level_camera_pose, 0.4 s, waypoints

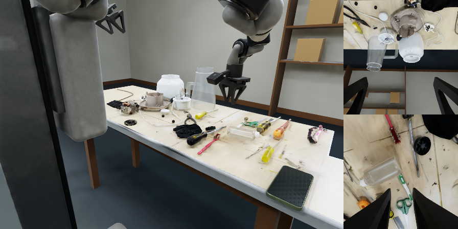R 220 198 712, -1 100 2, -52 -2 85, 30. L -230 -52 892, 40 82 41, -72 1 69, 89. Camera 337, 0 34 94, 100 0 0
R555549428499600502448498585030 L443487473540582541428501569089

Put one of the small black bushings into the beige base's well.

R553551430506600499467503595035
